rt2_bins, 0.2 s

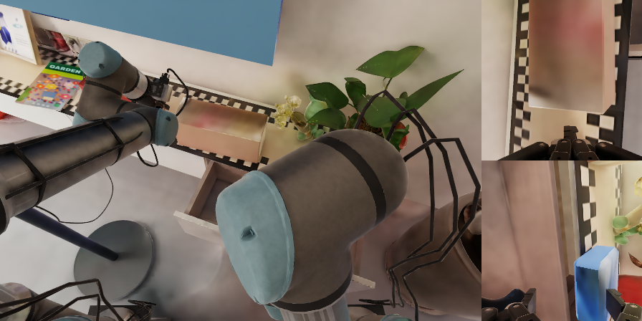R 358 -179 270, 65 -52 -55, 48 -29 83, 80. L 641 239 413, 42 -16 -89, -86 24 -45, 0. Camera 66 -3 1018, 52 -1 -85, 0 -100 1

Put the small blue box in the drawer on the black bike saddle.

0 135 122 130 121 125 123 22 128 128 128 128 128 128 254
